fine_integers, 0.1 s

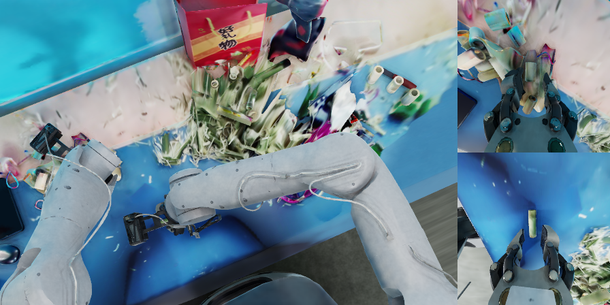R 375 86 44, 3 33 -94, 99 -10 0, 35. L 614 232 47, 43 25 -87, 50 -87 0, 36. Camera 226 -12 1148, 22 -10 -97, -40 -91 0
37477,8644,4375,-21480,-19337,-3656,3503,61396,23235,4726,-28145,-7534,-7502,3589

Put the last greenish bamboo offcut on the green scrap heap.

37340,9003,2087,-21443,-19364,-3627,3554,60970,23002,7454,-28131,-7626,-7509,3722
